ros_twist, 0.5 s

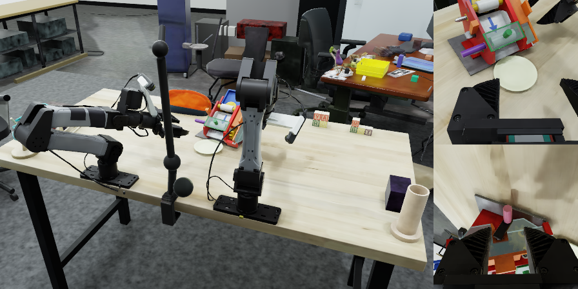R 384 -160 78, 46 30 -84, -89 17 -42, 47. L 228 78 131, 68 -66 -32, -70 -72 2, 93. Camera -879 -484 740, 81 31 -49, 36 -93 0

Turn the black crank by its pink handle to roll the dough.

right_twist: {linear: {x: 0.012, y: 0.009, z: -0.022}, angular: {x: 0.01, y: 0.00, z: 0.00}}
right_gripper: {position: 0.031}
left_twist: {linear: {x: 0.000, y: 0.000, z: 0.000}, angular: {x: 0.00, y: 0.00, z: 0.00}}
left_gripper: {position: 0.093}
